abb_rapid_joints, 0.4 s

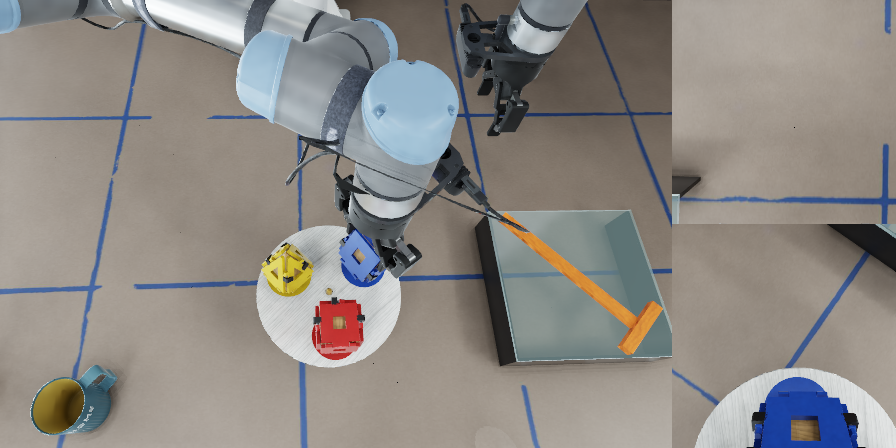R joints 42 -10 50 -94 118 -66, 622 95 240, 0 0 -100, 83 55 0, 69. L joints -40 -98 -128 -83 -118 30, 362 336 204, 0 0 -100, -100 1 0, 88. Camera 846 8 819, -41 7 -91, 5 100 5
T_ROB_R: MoveAbsJ [42.0,-9.5,49.8,-93.7,117.9,-65.8], vmax, fine, tool0;
T_ROB_R: g_MoveTo 68.8;
T_ROB_L: MoveAbsJ [-40.5,-98.5,-127.9,-82.8,-117.8,30.4], vmax, fine, tool0;
T_ROB_L: g_MoveTo 87.6;

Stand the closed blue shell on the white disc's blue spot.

T_ROB_R: MoveAbsJ [41.3,-9.7,48.0,-91.2,117.4,-65.1], vmax, fine, tool0;
T_ROB_R: g_MoveTo 28.1;
T_ROB_L: g_MoveTo 87.8;
